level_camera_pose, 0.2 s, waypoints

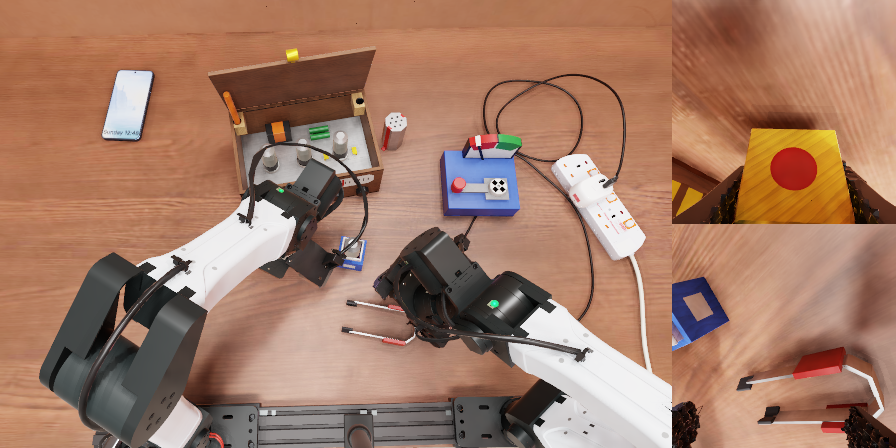R 98 715 121, -34 92 18, 71 38 -59, 80. L -108 757 216, -24 96 16, -45 3 -89, 42. Camera 792, 0 95 32, 100 0 0
R525679280466592518571538441080 L473689304476596516455503411042

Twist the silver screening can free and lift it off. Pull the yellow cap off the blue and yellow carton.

R524678281468594509549525417079 L470692302470594515457500410031
